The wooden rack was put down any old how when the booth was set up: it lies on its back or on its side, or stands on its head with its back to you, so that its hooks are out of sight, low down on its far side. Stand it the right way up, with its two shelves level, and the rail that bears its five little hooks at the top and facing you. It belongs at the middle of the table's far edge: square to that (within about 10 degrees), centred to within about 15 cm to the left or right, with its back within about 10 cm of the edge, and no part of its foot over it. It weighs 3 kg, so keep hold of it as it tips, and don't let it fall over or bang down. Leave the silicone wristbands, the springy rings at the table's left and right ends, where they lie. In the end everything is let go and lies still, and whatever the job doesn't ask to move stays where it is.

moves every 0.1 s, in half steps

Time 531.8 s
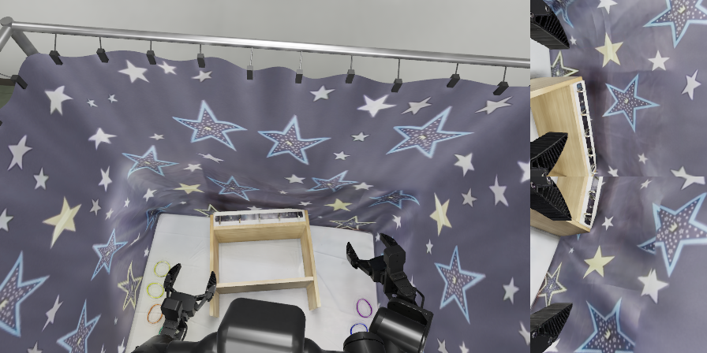C563 R588755320482551584597494524106e579756199 L452767300521528594598499479105e425714164

R491502498499492502500 L500504503504504508500
R480504497499484504500 L502506504506506515500
R473508492498476509500 L505510506510508523500e444510525
R467512490498472509500 L507512508512512527500e432512531
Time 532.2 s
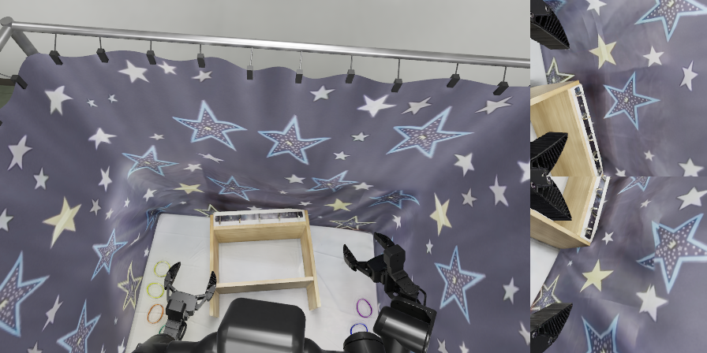C563 R582756319469550580593498537106e582755198 L452768301521525594596513475105e420716166

R468514489500468507491 L514516508513516530500
R461516486500466510491e537478480 L511514508513512530500
R463520482501466508485e537476478 L514514508512512531500
R467524480504464505489 L516512509510512533500e474516521
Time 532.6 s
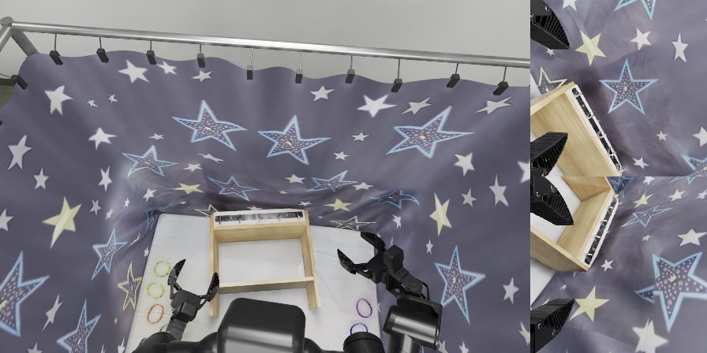C563 R574758316447546571580502559095e587752195 L455771303525522594587537468105e415719170

R461526478505464506486 L517514510507510530500e478516519
R457528478506464505491 L520512510506510529500
R455530474509464504487 L522510511502508527500
R456532472512464504491 L524508515501506528500
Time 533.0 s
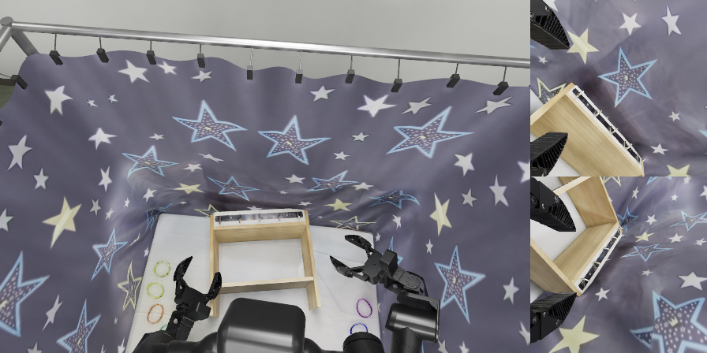C563 R565763312428540557562499578081e589750194 L458774305526525593575556464105e412723173

R456536469513466502487 L527508518497506528500
R457538468516468499490 L526508519494506525500
R455542464518468499486 L526506525490506523500
R454546461518468499490 L526508529485506524500
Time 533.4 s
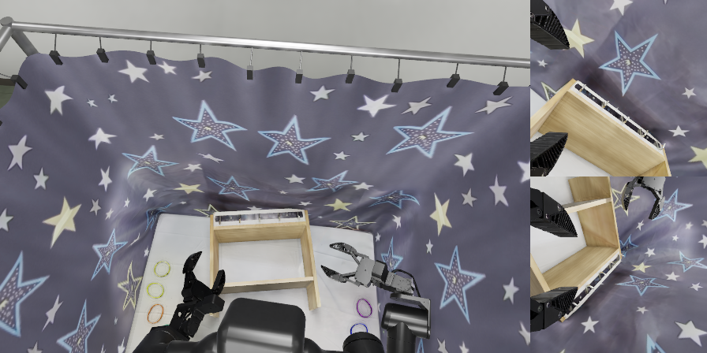C563 R557769305417534544542487590068e589750194 L463778308524537590560567456105e414730177

R454550461518472496487e502500501 L523508540477506520500
R456550462520474493491e502500501 L521508546475506516500
R460550463517476490487 L518504553473508512500
R466548465513480490490 L514508555470510510500
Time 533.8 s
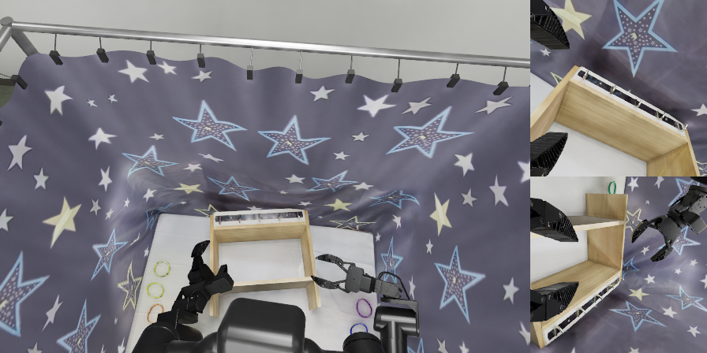C563 R548779297412534533524473593054e589750194 L466783316523559577549562438105e416745192

R472540471508484489492 L506504562471512506500
R476538475504486488500 L502510561470512503500
R481534478501488486500 L492510561472514501500e494542625
R486530482499490484500 L489510562473516500500
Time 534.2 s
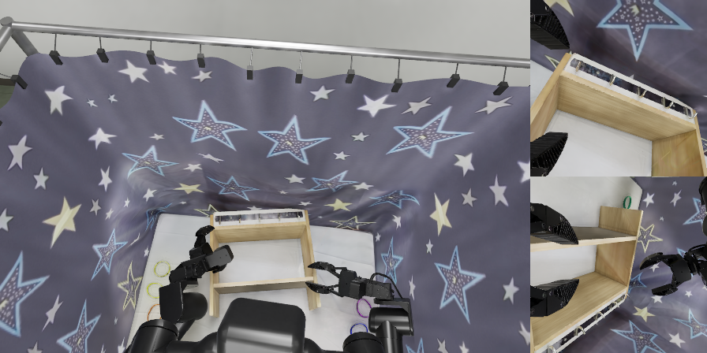C563 R545787293413542526513468594049e589750194 L467787325530576558540545420105e416756216

R488524486495490484500 L479510562472516497500
R491524488490490483500 L477510560473518492500
R494520491488490483500 L474508561474518491500
R496514495485492484500 L471510558477518490500
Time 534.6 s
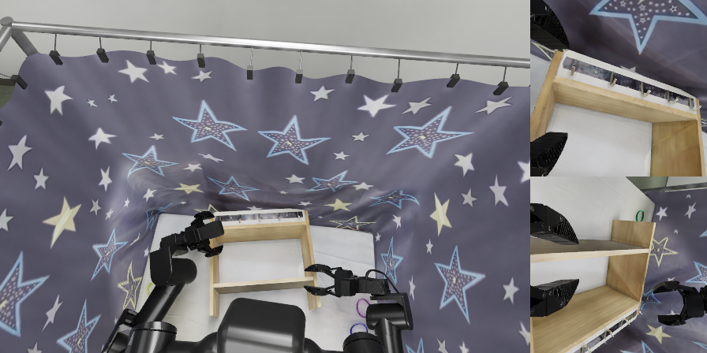C563 R544792291417554517504475597049e592750196 L464790335542584535529524408105e412756236

R501510498483492482500 L473508552480520487500
R503508500483492482500 L475508544481520486500
R502504501488494489500 L479504534487512490500
R500502503490496490500e532488521 L481504528492510491500
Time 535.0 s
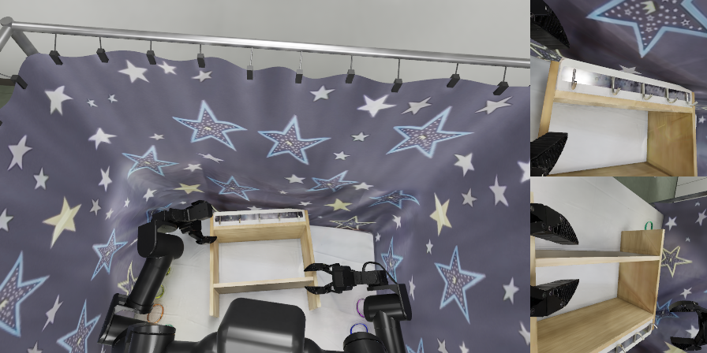C563 R544794291423563508498486599049e596749200 L461792342553583519518511402105e410753248

R503504502487496490500e538486523 L489506522493512490500
R503500502489496492500 L484506521492508491500
R500500500492496494500 L490504517493508492500e484482531
R500500500496496495500 L490500513496506495500e482482521
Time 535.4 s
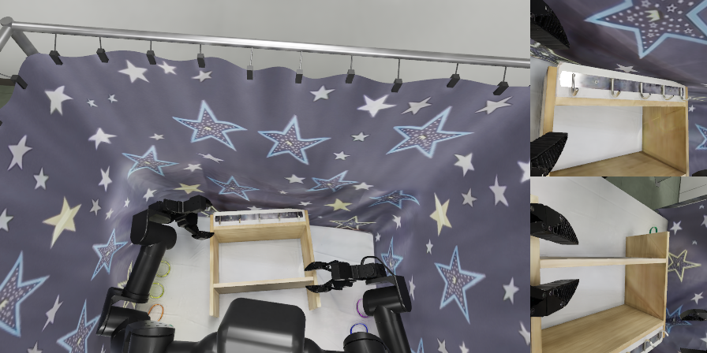C563 R545794291426567502496493600049e601748205 L459793345560580511512505401105e408751254

R502500501494498495500e525486516 L490502510495506496500
R503500500492498494500e530484520 L496504509495506494500
R504500501493496492500 L494504511495506494500
R502500501494496495500 L496504509495506494500
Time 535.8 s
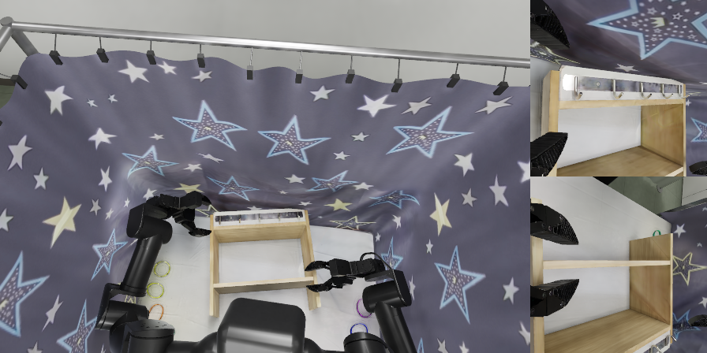C563 R546794291429570497494499600049e605746208 L458793347563577506508501400105e407748257

L497502508498504496500e486484515
Re514490508 Le485488506
Re514490505
hold
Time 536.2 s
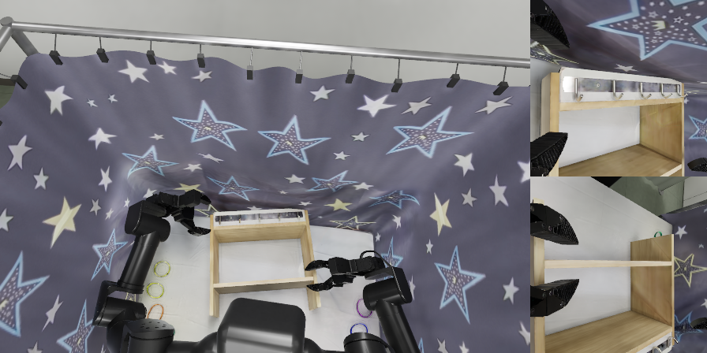C563 R546794291430571496494499600049e606745209 L458793347564577504507500400105e406747259

hold
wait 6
R490516500 L518514503
R480532500 L535528506
R464546498 L546542502
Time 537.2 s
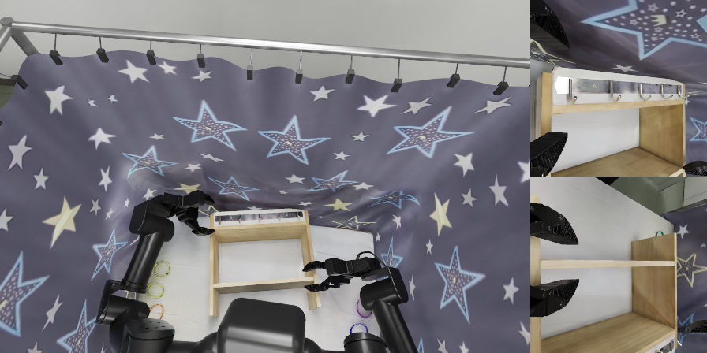C563 R544799291430571496494500600049e605746210 L462797348564577505507500400105e408748260

R451550498 L546546502
R458538496 L534536501
R461536496 L530534500
R458540499 L530536503
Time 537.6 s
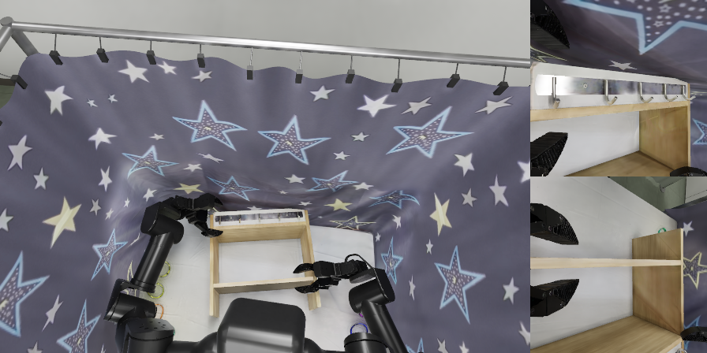C563 R536807291430571496494500600049e601749211 L469805349564577505507500400105e413750261

R468526496 L524526498
R478518499 L516516499
R482520501 L513516502
R484514498500502500460 L513512500500502500460
